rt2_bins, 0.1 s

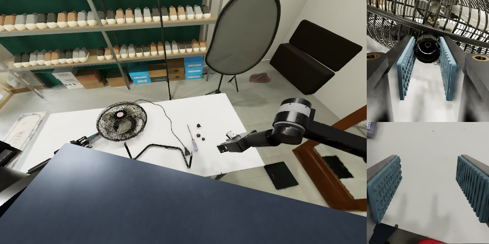R 423 -123 147, 34 20 -92, 68 -73 9, 49. L 345 610 57, 85 -51 -9, -48 -85 23, 21. Base. Head 13 54. Camera 108 13 728, 56 13 -82, 23 -97 0

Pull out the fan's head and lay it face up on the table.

0 128 128 128 128 128 128 107 128 129 127 130 126 128 106 128 128 128 128 128
